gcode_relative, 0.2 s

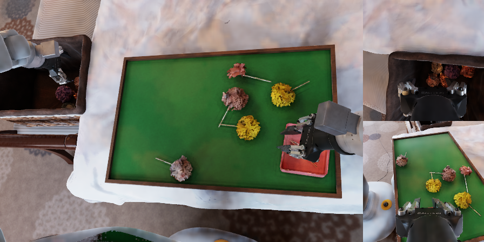R 357 -157 175, 4 59 -81, 100 -8 -1, 32. L 528 593 26, 25 12 -96, -91 -32 -28, 82. Camera 177 -186 914, 23 34 -91, 23 -93 -28

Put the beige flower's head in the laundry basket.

T1 G91 G1 X-1.3 Y34.6 Z31.0 A1.5 B-0.3 C0.1 S32.8
T2 G91 G1 X-3.3 Y-6.2 Z34.5 A1.8 B2.1 C-5.9 S82.1
